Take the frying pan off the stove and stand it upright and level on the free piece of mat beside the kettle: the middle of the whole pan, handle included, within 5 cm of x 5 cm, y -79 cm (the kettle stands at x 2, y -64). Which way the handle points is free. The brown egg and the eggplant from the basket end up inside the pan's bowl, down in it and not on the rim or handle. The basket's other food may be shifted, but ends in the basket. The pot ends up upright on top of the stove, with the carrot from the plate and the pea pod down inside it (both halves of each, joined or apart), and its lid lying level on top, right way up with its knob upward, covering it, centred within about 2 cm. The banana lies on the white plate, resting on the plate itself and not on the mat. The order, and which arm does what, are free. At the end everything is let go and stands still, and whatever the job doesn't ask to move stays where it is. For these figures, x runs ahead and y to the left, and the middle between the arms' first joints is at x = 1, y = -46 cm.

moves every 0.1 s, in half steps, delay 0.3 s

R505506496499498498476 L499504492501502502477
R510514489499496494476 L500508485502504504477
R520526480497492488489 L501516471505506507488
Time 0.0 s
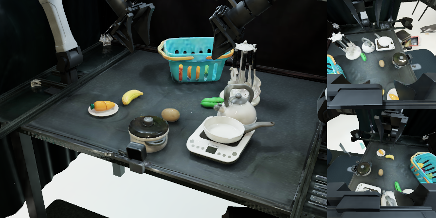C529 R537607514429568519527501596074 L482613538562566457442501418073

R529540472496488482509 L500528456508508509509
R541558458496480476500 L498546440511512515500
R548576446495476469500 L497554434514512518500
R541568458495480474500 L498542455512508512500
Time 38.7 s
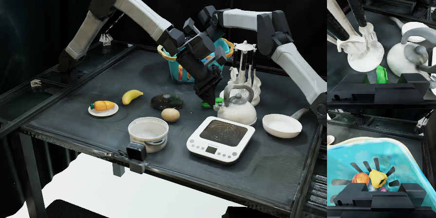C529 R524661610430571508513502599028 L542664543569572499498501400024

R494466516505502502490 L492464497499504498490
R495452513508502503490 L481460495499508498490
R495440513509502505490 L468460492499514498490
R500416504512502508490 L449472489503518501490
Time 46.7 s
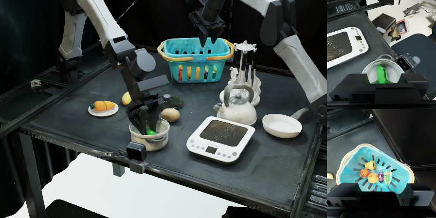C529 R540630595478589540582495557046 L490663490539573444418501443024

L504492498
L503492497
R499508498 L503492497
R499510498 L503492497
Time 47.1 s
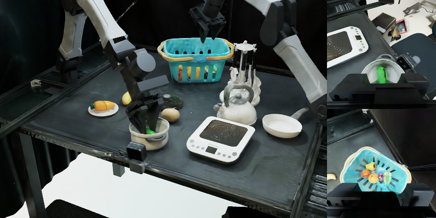C529 R539626596476587542582495557046 L490663491539573444418501443024

R500510500 L503492497
R500510500 L503492497
R500510500 L504492498
R500510500 L504492498
R500510500499500498524 L503492497497500499515
R500510500499500498524 L503492497497500499515
R501502497499500498511 L503494497497500499514
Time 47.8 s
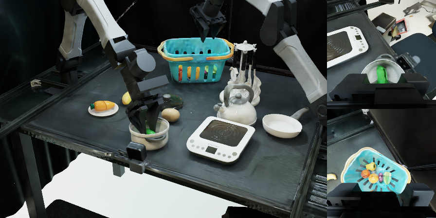C529 R539626596476587543582495557046 L490663491539573444418501443024

R500488500
R501484502
R499490503
R498492501
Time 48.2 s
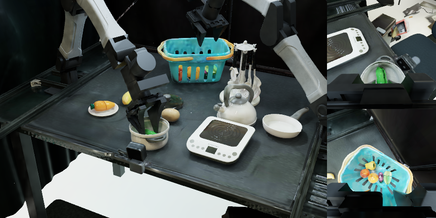C529 R540628595477588541582495557071 L491663490539572443418501443039

R500494500
R499494498 L506480493497500497500
R499498494 L511460484494500496500
R499496487498498501500 L511444484494500496500
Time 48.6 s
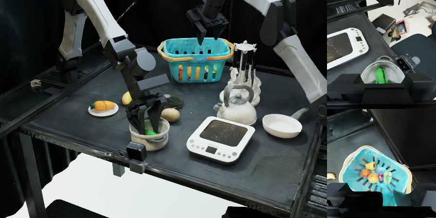C529 R540627596476588542582495557070 L491662490539572443418501443038

R500496480 L508432483493500494500
R498490470497494499500 L504416485493500494500
R497486464497492499500 L501406487494500496500
R492484458497490499500 L489410509500496500500
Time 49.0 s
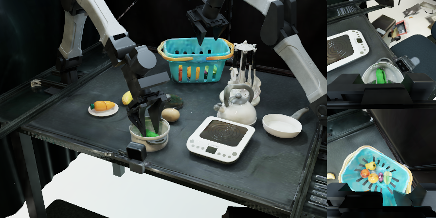C529 R540628595477588541582495557070 L491660489540572443418501443038

R493488453496490500500 L476420530503494503500
R492490462496492502500 L476440530503494503500
R495492463496492500500 L473454538506492504500
R495492463496492500500 L468468551510490507500
